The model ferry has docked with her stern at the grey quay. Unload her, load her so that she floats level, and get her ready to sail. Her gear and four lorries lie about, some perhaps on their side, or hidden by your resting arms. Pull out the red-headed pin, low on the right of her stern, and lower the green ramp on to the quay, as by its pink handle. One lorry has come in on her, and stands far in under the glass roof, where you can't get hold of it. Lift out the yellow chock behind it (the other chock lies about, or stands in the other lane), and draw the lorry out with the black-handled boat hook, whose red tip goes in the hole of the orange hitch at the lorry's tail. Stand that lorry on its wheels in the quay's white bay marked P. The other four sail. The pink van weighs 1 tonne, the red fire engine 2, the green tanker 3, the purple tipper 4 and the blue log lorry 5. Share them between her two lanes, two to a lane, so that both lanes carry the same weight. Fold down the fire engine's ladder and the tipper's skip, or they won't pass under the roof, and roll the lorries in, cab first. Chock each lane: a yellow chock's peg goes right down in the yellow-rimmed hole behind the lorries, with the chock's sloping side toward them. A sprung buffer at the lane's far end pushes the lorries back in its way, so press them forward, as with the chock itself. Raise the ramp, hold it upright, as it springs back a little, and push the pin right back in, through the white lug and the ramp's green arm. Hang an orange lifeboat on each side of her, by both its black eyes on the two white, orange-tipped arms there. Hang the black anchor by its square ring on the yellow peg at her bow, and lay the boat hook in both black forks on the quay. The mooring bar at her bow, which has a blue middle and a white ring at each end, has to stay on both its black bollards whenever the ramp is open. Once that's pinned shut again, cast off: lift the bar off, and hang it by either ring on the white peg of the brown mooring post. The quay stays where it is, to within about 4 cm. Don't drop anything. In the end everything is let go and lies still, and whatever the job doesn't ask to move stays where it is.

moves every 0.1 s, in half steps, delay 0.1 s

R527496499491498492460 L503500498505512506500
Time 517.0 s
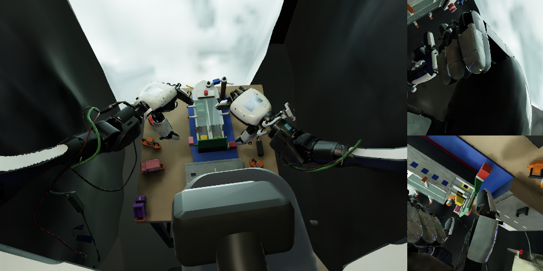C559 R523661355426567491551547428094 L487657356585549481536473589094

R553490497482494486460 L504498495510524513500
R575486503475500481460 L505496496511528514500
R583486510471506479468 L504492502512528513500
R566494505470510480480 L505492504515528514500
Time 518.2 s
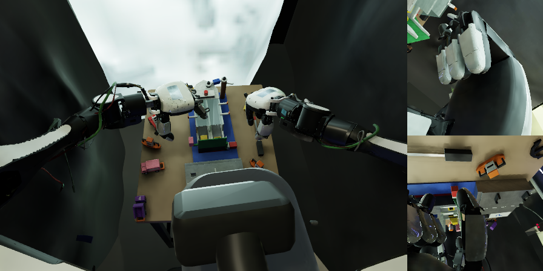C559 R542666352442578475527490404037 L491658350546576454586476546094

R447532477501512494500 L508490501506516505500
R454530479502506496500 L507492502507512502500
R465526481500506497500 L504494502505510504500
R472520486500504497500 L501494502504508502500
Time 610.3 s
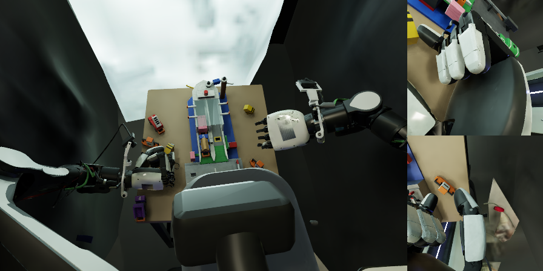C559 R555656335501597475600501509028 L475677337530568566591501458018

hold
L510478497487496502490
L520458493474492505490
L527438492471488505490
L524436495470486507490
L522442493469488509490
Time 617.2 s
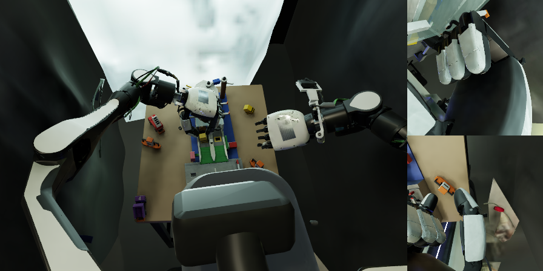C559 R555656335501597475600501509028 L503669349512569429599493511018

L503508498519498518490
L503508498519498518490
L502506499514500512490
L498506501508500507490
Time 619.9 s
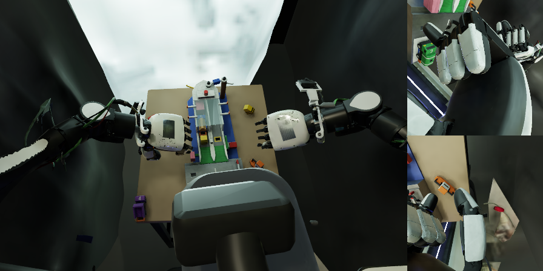C559 R555656335501597475600501509028 L478662328508590456599498513041

L441502432504498495500
L434504432503496498500
L433506435502496499500
L451504449500498500500
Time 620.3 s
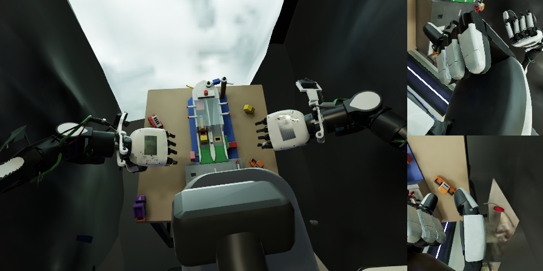C559 R555656335501597475600501509028 L469663319510592462599494513041

L457504453500498500500
L465502461
L468506454496500498500
L480502470
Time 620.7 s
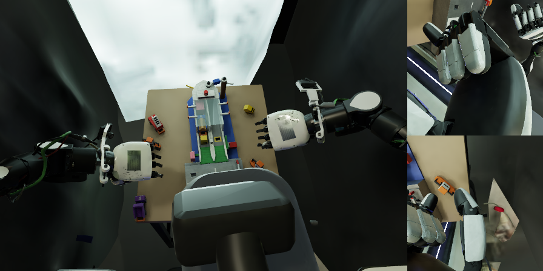C559 R555656335501597475600501509028 L460664312510593466599494513041

L485500474498500497500
L490498480
L489500478498498497500
L491500482
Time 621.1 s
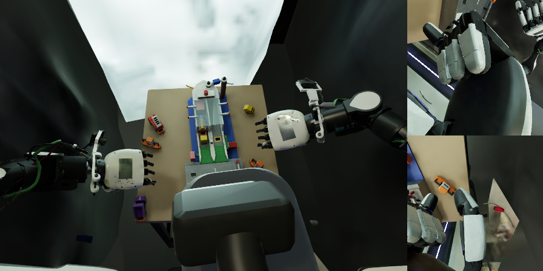C559 R555656335501597475600501509028 L456665309510594467599494513041

L495498484499498496500
L495498484
L495498484
L496498488499500496500
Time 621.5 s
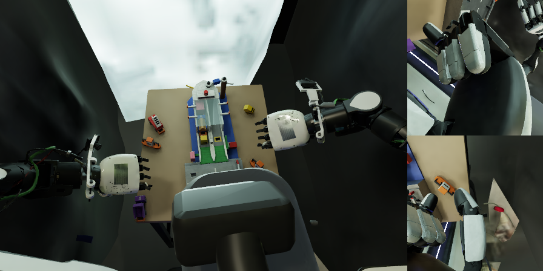C559 R555656335501597475600501509028 L454666306510594468599494514041

L501494494
L505494496
L506494501
L507492502
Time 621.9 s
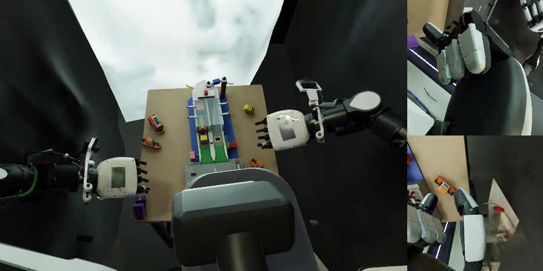C559 R555656335501597475600501509028 L453667305510594468599494513041

L508492501
L506494501
L504496502
hold
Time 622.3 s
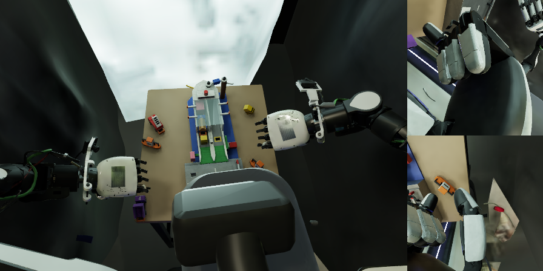C559 R555656335501597475600501509028 L454666305512594468599493514041

hold
hold
hold
L504502489500500500460
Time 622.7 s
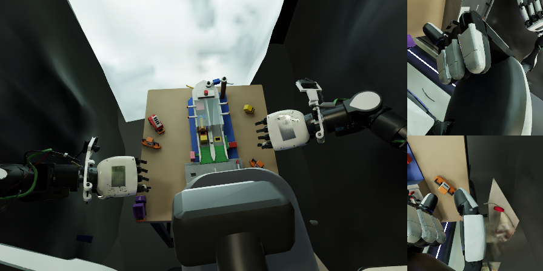C559 R555656335501597475600501509028 L454666305512594468599492514041

L509504478500500500460
L513508468497502500470
L515508466497502500489
L514508469
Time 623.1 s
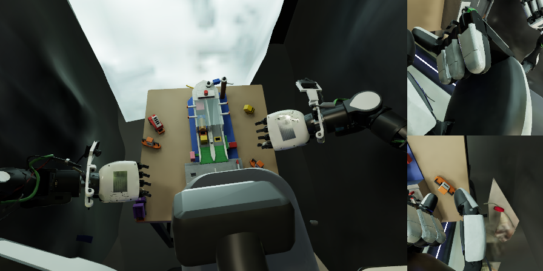C559 R555656335501597475600501509028 L456666302512594468599492513000

L513508468
L513508465
L513508465
L509516473496502501500
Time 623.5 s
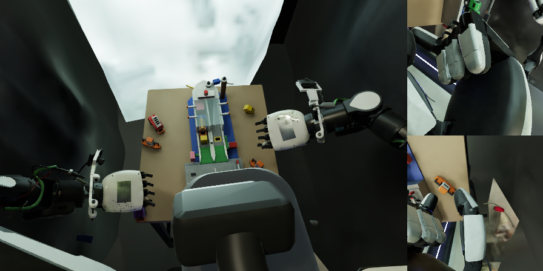C559 R555656335501597475600501509028 L458668296512594469599492513000

L507524482
L503528498
L501528504
L498526514
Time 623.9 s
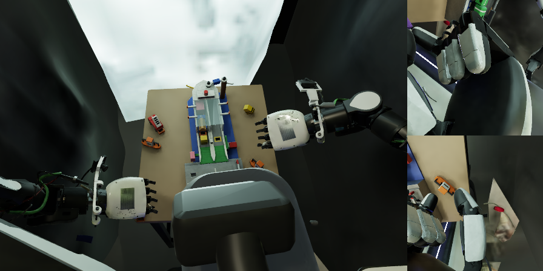C559 R555656335501597475600501509028 L459672294511594467599492512000

L499522518
L498524517
L498524514
L498526511
